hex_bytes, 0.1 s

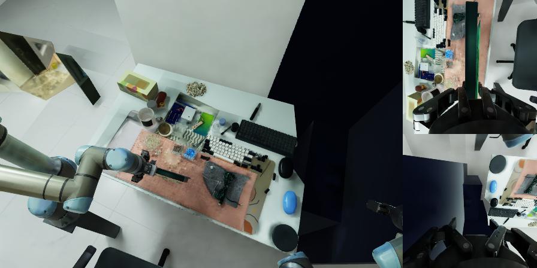R 619 866 179, 19 88 44, -94 4 33, 88. L -245 1051 383, 8 97 24, -30 25 -92, 33. Camera 1307, 0 88 47, 100 0 0

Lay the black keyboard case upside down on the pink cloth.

8008008008008008000008258297FA80580F820FF0
